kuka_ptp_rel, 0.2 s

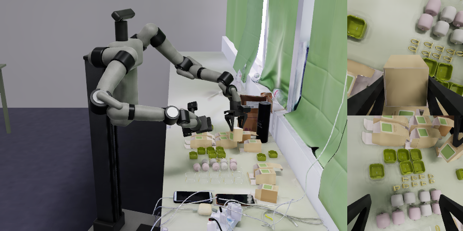R joints -5 62 -19 -120 6 -6 -61, 451 -106 182, 5 76 -65, 94 17 28, 84. L joints -36 23 -37 -85 9 60 -45, 587 82 139, 16 -40 -90, -79 -60 13, 47. Torso joints 677. Base. Camera 847 -1666 844, -30 89 -34, 95 32 0

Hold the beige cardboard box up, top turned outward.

R: PTP_REL {A1 6.02, A2 0.74, A3 2.32, A4 0.32, A5 0.50, A6 -10.40, A7 5.63}
R: GRIP(84.1)
L: PTP_REL {A1 6.89, A2 6.57, A3 3.98, A4 -10.35, A5 7.46, A6 -0.31, A7 1.66}
L: GRIP(40.7)
